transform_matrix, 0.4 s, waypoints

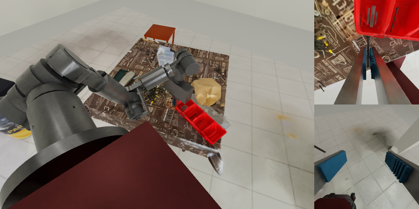R 518 -380 92, 73 -2 -68, -2 -100 0, 74. L 405 397 112, 1 0 -100, 8 -100 0, 6. Base. Head 52 53. Camera 27 64 747, 37 48 -79, 80 -61 0
right matrix: 0.683 -0.024 0.730 0.518 -0.017 -1.000 -0.017 -0.380 0.730 -0.001 -0.683 0.092; gripper: 0.074
left matrix: 0.996 0.084 0.010 0.405 0.084 -0.996 -0.004 0.397 0.010 0.005 -1.000 0.112; gripper: 0.006
base: 0.000 0.000 0.000
head: 0.915 0.918

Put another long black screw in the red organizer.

right matrix: 0.683 -0.024 0.730 0.519 -0.018 -1.000 -0.017 -0.380 0.730 -0.001 -0.683 0.092
left matrix: 1.000 -0.011 0.011 0.469 -0.011 -1.000 -0.004 0.333 0.011 0.003 -1.000 0.103; gripper: 0.000
head: 0.913 0.919
